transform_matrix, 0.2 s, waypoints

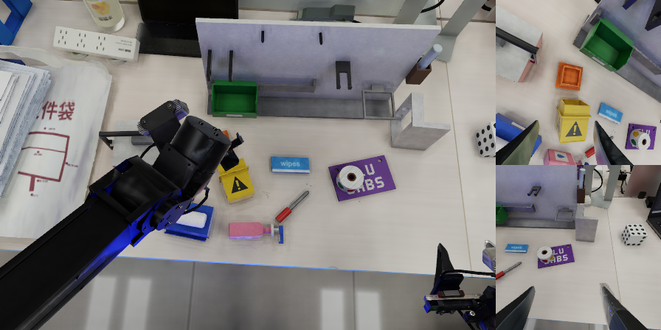R 234 -295 207, 86 7 -50, 9 -100 0, 67. L 373 92 149, 53 -7 -84, 45 -82 35, 53. Camera 162 13 759, 31 1 -95, 5 -100 1
right matrix: 0.495 0.086 0.865 0.234 0.046 -0.996 0.072 -0.295 0.868 0.004 -0.497 0.207; gripper: 0.067
left matrix: 0.718 0.446 0.535 0.373 0.565 -0.822 -0.072 0.092 0.407 0.354 -0.842 0.149; gripper: 0.053

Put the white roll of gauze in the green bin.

right gripper: 0.068
left matrix: 0.610 0.746 0.267 0.333 0.790 -0.601 -0.123 0.132 0.068 0.286 -0.956 0.150
